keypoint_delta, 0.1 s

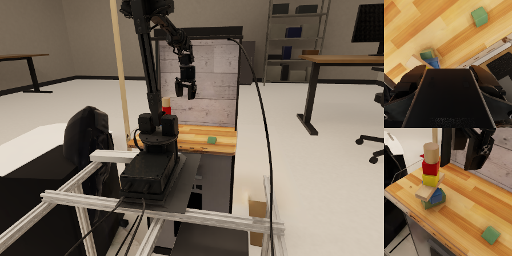R -26 167 779, -1 100 0, 67 1 -74, 51. Camera 341, -1 35 94, 100 1 0

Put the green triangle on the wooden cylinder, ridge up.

R530523495493500496509499499
